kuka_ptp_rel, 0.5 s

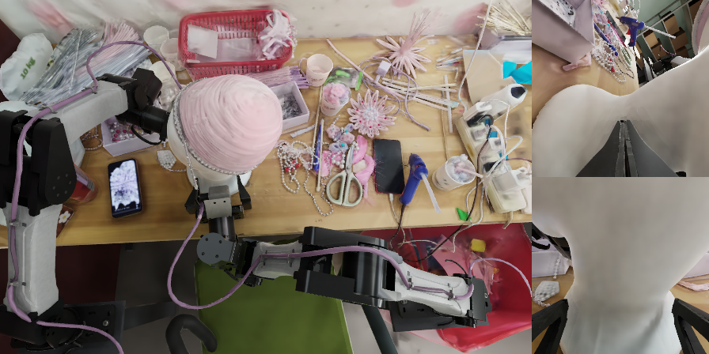R joints 76 150 85 58 72 6, 286 78 60, 100 7 -3, 7 -100 0, 90. L joints -17 146 111 -60 77 38, 393 105 83, -31 -92 -22, -57 -1 82, 0. Camera 48 -8 727, 34 -4 -94, -7 -100 2

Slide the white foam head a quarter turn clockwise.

R: PTP_REL {A1 0.92, A2 -0.49, A3 -0.87, A4 0.39, A5 0.68, A6 -0.39}
L: PTP_REL {A1 0.65, A2 -0.09, A3 1.58, A4 -3.31, A5 -1.50, A6 1.76}
